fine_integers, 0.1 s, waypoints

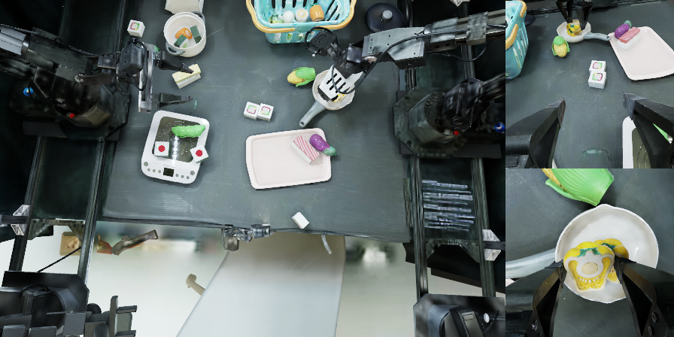R 71 -188 48, 11 13 -99, 74 -67 -1, 46. L 18 176 145, 6 -95 -32, -100 -5 -6, 60. Camera -310 8 794, 20 1 -98, 5 -100 0
7125,-18831,4819,-27929,-12439,-2353,4637,1804,17569,14451,14645,-14552,11157,6040

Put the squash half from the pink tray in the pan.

7102,-18759,4796,-27949,-12423,-2360,6020,1804,17549,14481,14639,-14549,11163,6040
